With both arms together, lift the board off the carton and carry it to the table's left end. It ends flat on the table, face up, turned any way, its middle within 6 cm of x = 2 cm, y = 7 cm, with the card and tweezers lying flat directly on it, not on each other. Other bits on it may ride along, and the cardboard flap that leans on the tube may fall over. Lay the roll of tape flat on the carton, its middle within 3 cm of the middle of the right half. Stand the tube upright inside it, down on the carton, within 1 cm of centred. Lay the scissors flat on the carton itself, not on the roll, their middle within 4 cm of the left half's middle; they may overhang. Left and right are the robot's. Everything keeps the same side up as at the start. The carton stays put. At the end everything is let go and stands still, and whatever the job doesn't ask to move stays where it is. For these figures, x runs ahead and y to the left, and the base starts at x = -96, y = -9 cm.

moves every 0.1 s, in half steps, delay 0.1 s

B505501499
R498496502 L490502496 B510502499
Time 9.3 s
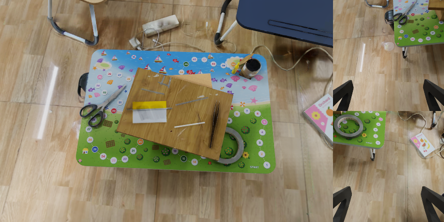C572 R574620211516569571598478499089e559563096 L433614219490564576598520496089e439563100

R498496502 L490502496 B514503500
R498496502 L492502496 B518504500
R498496502 L492502496 B519505499
R498496502 L490504496 B519505499
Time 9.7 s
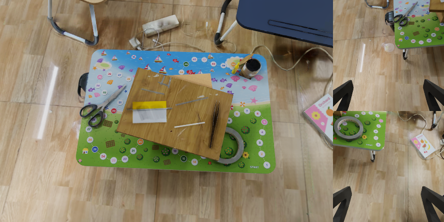C572 R574620214516569571598478499089e558563099 L433614222490564576598520496089e438563103

L494502498 B519505499
L498502498 B519505500
L498504498 B518505500
B518505499
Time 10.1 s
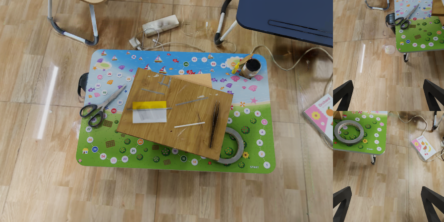C572 R573620219516569571598478499089e557563104 L432614227490564576598520496089e437563108

B518505499
B519505499
B519505499
B519505499
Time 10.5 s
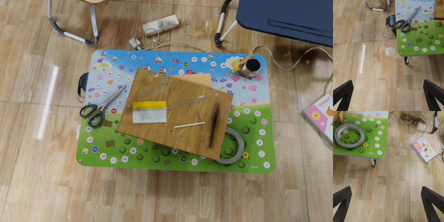C572 R572620224516569571598478499089e556563109 L431614232491564577598520496089e436563113

B519505499
B518505499
B518505500
B518505500
